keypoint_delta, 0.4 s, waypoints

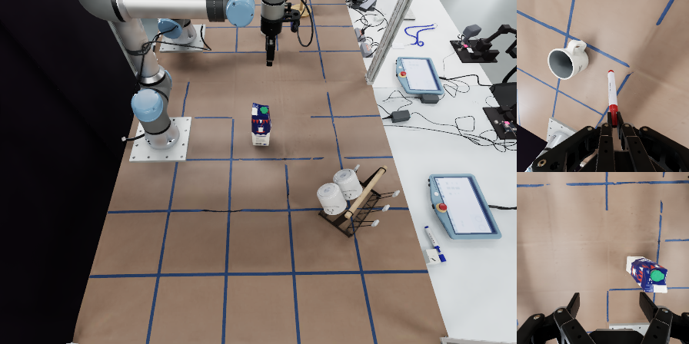R 37 685 890, -4 100 -1, -1 -1 -100, 88. L 68 802 1368, -33 93 12, 39 26 -88, 11. Camera 1008, -1 87 49, 100 1 0

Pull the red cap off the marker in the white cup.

L476555347541498431549519413
